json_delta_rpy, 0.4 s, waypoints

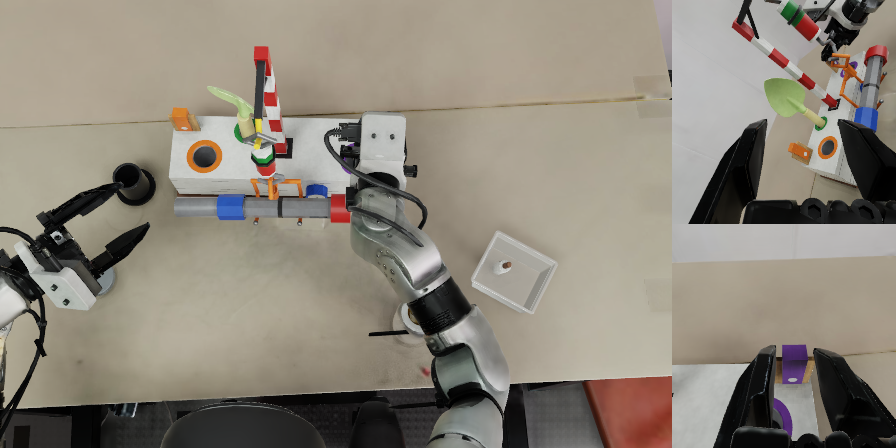R 457 -102 132, 94 -4 -34, -5 -100 -2, 27. L 305 174 223, 64 -76 -10, -54 -36 -76, 53. Camera 79 -54 924, 29 0 -96, 1 -100 0

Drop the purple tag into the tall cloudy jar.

{"right": {"position": {"x": 1.2, "y": 0.2, "z": -4.8}, "rotation": {"roll": -0.5, "pitch": -0.3, "yaw": 0.1}, "grip": 0.27}, "left": {"position": {"x": -0.1, "y": -0.1, "z": -0.2}, "grip": 0.63}}
